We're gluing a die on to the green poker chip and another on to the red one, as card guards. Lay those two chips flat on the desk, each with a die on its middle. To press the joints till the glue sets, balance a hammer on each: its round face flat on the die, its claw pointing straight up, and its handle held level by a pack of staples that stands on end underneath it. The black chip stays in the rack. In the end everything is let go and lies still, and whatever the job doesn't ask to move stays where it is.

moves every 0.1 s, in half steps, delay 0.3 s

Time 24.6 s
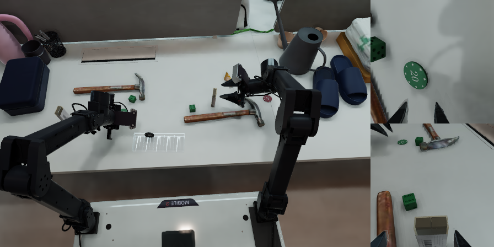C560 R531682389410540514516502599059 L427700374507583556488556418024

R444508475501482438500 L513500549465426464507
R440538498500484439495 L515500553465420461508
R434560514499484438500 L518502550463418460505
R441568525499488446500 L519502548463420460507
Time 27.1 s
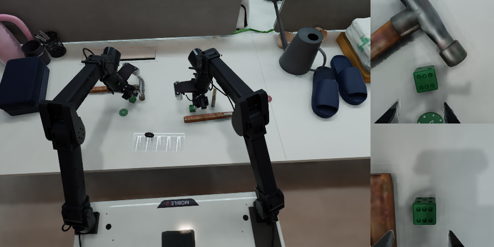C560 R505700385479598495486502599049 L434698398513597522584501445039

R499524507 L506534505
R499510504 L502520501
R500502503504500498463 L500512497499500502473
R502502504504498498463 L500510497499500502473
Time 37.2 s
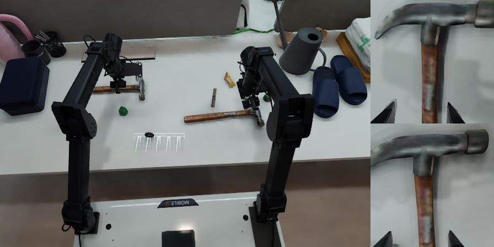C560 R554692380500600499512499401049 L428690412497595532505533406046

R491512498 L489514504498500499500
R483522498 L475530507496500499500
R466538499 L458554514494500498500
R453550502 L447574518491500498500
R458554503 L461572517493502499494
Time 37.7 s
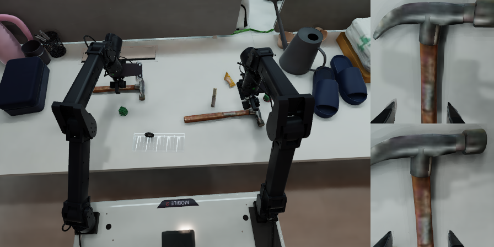C560 R554693380501600498511498401049 L428691412497595532505532405046

R468550504 L481560513494502498494
R482542505 L498544514497502497490
R493540505 L504542514497502497493
R498536506 L502532491494500498500
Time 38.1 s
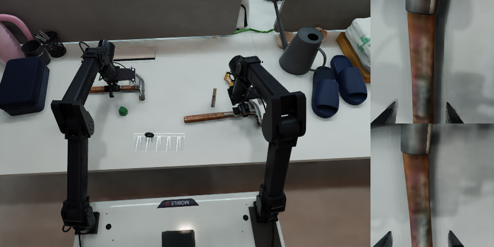C560 R546701379500600498512498401049 L419702414496596527506527404042

R499532504 L502520470490500496500
R499520504 L504510456487500497500
R500510503 L504510440481500497500
R500504503501498498460 L505514433476500497500
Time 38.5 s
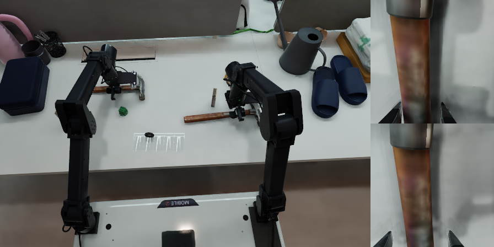C560 R545708379500600499511499401049 L419708414497597525505525403034

R502504501501498498460 L507516429471500496500
R502504501501498498463 L508516427471500496500
R502504501501498498475 L509518423470500495500
R502504501501498498475 L508516430471498496500
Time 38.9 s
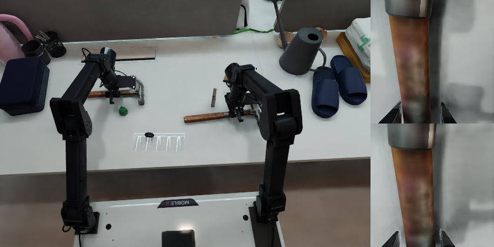C560 R544709379500600499511499401026 L419708406497598517504518402034

R502504501500500500475 L509512438474498496500
R502504501 L506506468481498497500
R502504501 L505502494487500497500
L504502514493500496506
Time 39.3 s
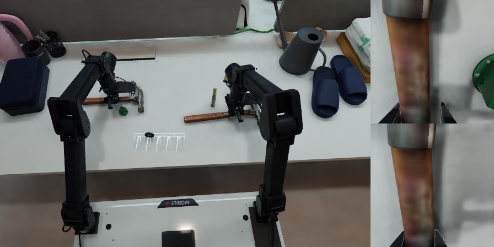C560 R544709379500600499511499401026 L419709398497600507504507400034

L501506520494500498506
L501508508494498498500
L500508503
L503508503500498497460
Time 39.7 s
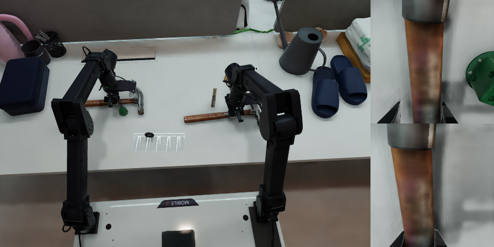C560 R544709379500600499511499401026 L420708399498600501505501400040

L503508503500500497460
L501508508501500498474
L502508507501500498475
L502508507501498498475
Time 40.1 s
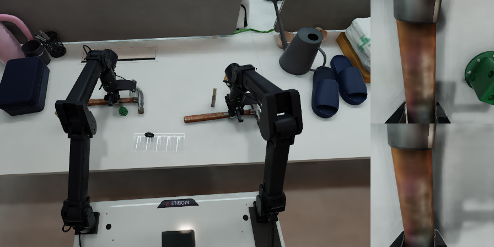C560 R544709379500600499511499401026 L420708398498600499505499400026

L502506507
L502506507
L502506504
L502506504
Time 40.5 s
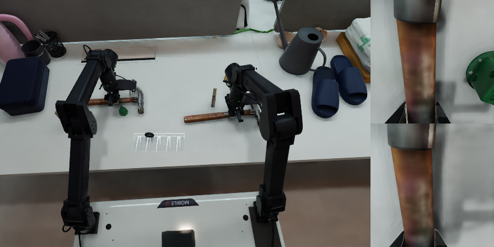C560 R544709379500600499511499401026 L420708398498600499505499400026

L502506504
L502506504
L502506504
L502506504
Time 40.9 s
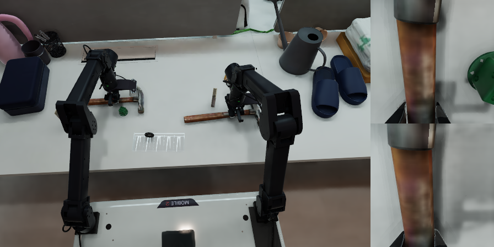C560 R544709379500600499511499401026 L420708398498600499505499400026

R500490503 L502494504504500498490
R500476503 L502482504507500498490
R502452501 L503462505511500499490
R500430500 L500442506514500499490
R503416500 L500422503517500499490
R507414495 L498408499517500502490
R520424489516500500490 L498406490521500503490
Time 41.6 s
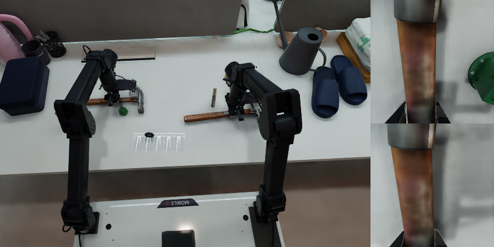C560 R544706379501600498512498401026 L420707399499600503505503400026

R531434482527500502490 L497410482523498504490
R553438485541502504490 L498406475529496507490
R564438497551504505490 L500404476536496505490
R568436514557504507490 L499410470543494506490
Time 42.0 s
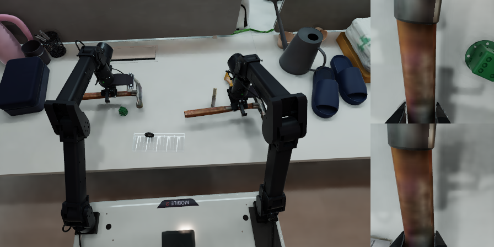C560 R547695376500600503513503401026 L420695397499599512505513401026

R564434530560502507490 L498418469547492507490
R560432550562498509490 L498430469552492508490
R557428563562498509490 L497438473554492508490
R553426576562498509490 L495444475557492507490
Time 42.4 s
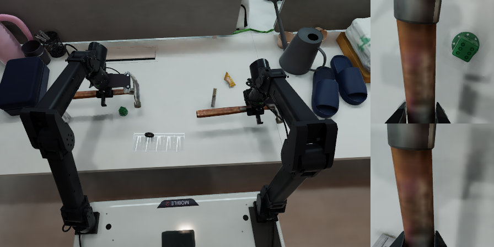C560 R559689373498596527509527404026 L420684391497596529506529405026

R548424582560498507490 L496446478557490507490
R541426584556496506490 L496448483556490506490
R534424583553494504490 L495446490553490506490
R523432571544494504490 L493448499544492504490
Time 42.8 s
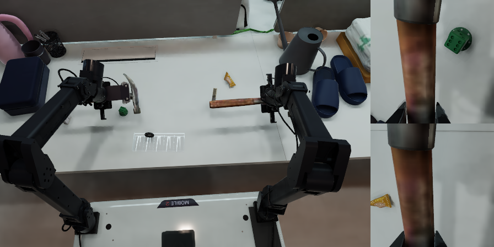C560 R571683380496585552506552415026 L421680380493585552507553415026

R515440556536494502490 L492450506536492502490
R503448540527494502490 L492452515527492502490
R498450530523496501490 L494456519520492501490
R493452526520496501490 L494458519517494502490
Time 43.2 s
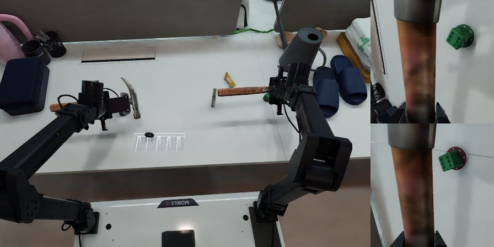C560 R578679390495574567504568426026 L421678374490573568507569427026

R495452524520496501490 L493460518516494500490
R496452526520496501490 L493460518517494502490
R496452526520496501490 L493460518517494502490
R494456522518496500490 L494466516513496501490
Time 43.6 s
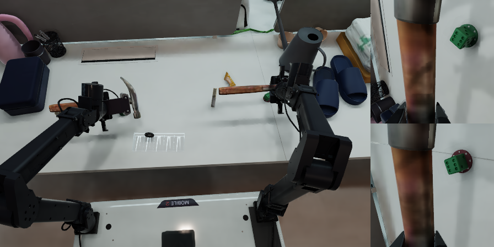C560 R579678391494572569504569428026 L421677374489571570507571430026

R498466514513498501490 L496478510508498499490
R499478507507500501490 L500488506
R500492503 L500494503
hold
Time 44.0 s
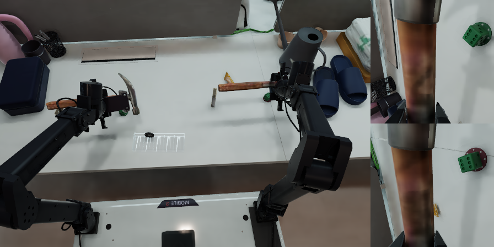C560 R578675393493568573504573432026 L420674376487567574508575434026

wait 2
R493500502508500499490 L493500502507500501490
R486502504516498500490 L486504504516500503490
R474508509530498502490 L473510506529500507490
R463512512539500504490 L465516507537500509490
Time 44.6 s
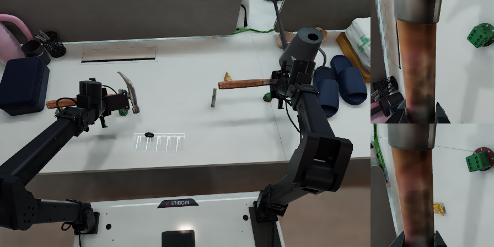C560 R578673394492566575504575434026 L420673376487565575508576435026

R454510516547500507490 L458512511546500508490
R457502518553500506490 L460502515553502509490
R463494521557502505490 L463496518556504509490
R466494521557504505490 L469496518556506509490
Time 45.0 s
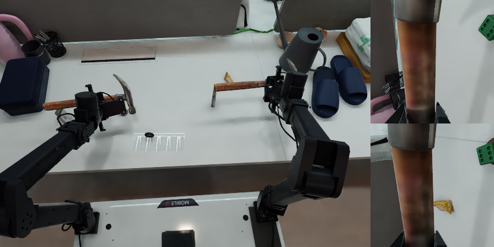C560 R573676394490552585503585448026 L415676376484551584506586449026

R470496516554506505490 L473498513553506509490
R470494513553506504490 L474494509553506509490
R482492508543506503490 L483490507542506507490
R492492503530506502490 L495488503532506506490
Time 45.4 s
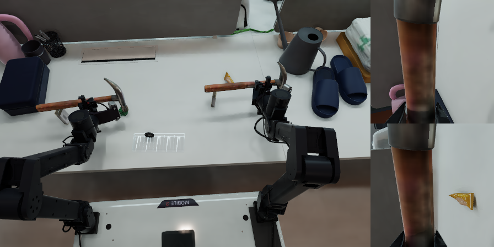C560 R563680397487521597499598479026 L405681379480520596502598480026

R502498501517506502490 L506494500520508504490
R507510498510508501490 L511510496509508502490
R508518497504506501490 L511516496503508503490
R508518497503506500490 L508516497503506503490
